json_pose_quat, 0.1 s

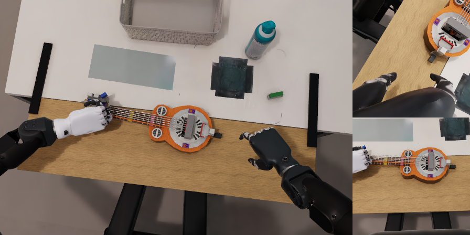R 413 -221 151, -10 34 -93, 86 51 9, 57, tips -17 84 170, -16 161 178, -33 104 137, -39 104 115, -53 104 115. L 480 228 95, 52 0 -85, -5 -100 -3, 18, tips 42 111 146, 41 158 145, 50 116 106, 63 116 91, 86 113 82. Camera 297 -33 1038, 20 3 -98, 14 -99 0
{"right": {"position": [0.413, -0.221, 0.151], "rotation": [0.131, -0.481, -0.858, -0.126], "gripper": 0.057, "thumb": [-0.017, 0.084, 0.170], "index": [-0.016, 0.161, 0.178], "middle": [-0.033, 0.104, 0.137], "ring": [-0.039, 0.104, 0.115], "little": [-0.053, 0.104, 0.115]}, "left": {"position": [0.480, 0.228, 0.095], "rotation": [0.006, -0.962, 0.029, -0.271], "gripper": 0.018, "thumb": [0.042, 0.111, 0.146], "index": [0.041, 0.158, 0.145], "middle": [0.050, 0.116, 0.106], "ring": [0.063, 0.116, 0.091], "little": [0.086, 0.113, 0.082]}}

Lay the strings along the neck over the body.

{"right": {"rotation": [0.130, -0.480, -0.858, -0.126], "gripper": 0.060, "thumb": [-0.017, 0.085, 0.169], "index": [-0.016, 0.160, 0.178]}, "left": {"position": [0.480, 0.224, 0.096], "rotation": [0.003, -0.962, 0.029, -0.271], "gripper": 0.000}}
